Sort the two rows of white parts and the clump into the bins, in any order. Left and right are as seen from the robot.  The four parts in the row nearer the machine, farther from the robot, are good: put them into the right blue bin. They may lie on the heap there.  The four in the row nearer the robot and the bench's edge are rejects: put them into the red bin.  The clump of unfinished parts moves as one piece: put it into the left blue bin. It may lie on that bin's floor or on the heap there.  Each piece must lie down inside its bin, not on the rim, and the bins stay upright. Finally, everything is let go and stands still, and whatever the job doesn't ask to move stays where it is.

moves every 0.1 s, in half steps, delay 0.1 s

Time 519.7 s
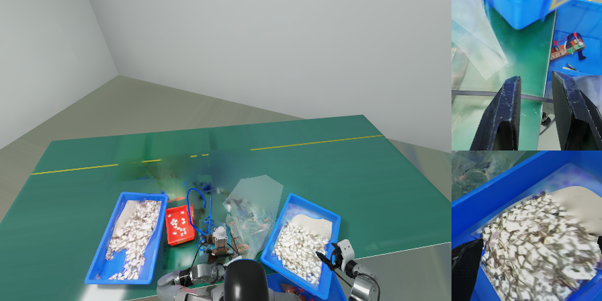C547 R609722316464559572592509538083e598701248 L529754300578559521534489406019e450726280

L474502499504492498500
L474504499504492498500
L476502498504492496500
L474504499504492498500
L474504501502488498500e480474480
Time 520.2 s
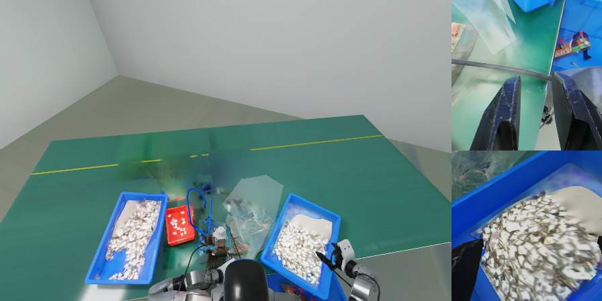C547 R609722316464559572592509538083e598701248 L522757299577558526540489409019e444722273

L472508503502486500500e484476481
L472512501500484502500
L472512501500484502500
L472512501500484502500
L470512503500480504500
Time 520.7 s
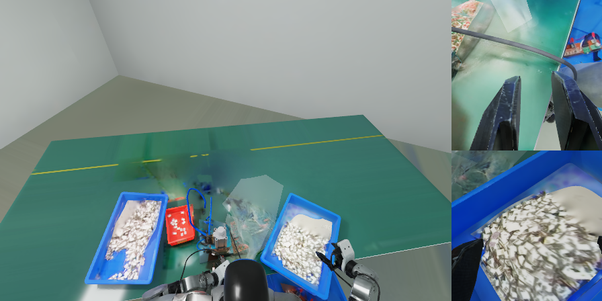C547 R609722316464559572592509538083e598701248 L516759299573559534549489414019e441718268

L468510505500478504500
L468510505499478506500
L468512505497476506500
L468512505495472507500
L468512503495470507500
